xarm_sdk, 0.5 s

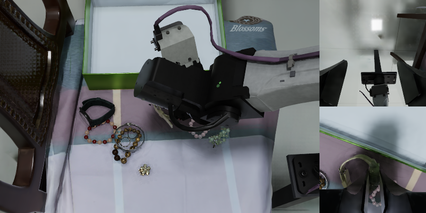R 156 -95 39, 59 18 -79, 34 -94 4, 16. L 277 440 300, 45 -2 -89, 0 -100 2, 87. Camera -115 -40 698, 36 -2 -93, -5 -100 0
right.set_servo_cartesian([156.2, -94.6, 38.5, 177.0, -38.0, 21.9])
right.set_gripper_position(155)
left.set_servo_cartesian([276.6, 439.7, 299.9, 178.7, -26.7, 0.6])
left.set_gripper_position(850)

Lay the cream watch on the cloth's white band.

right.set_servo_cartesian([152.0, -87.3, 57.1, 179.4, -39.1, 20.6])
right.set_gripper_position(89)
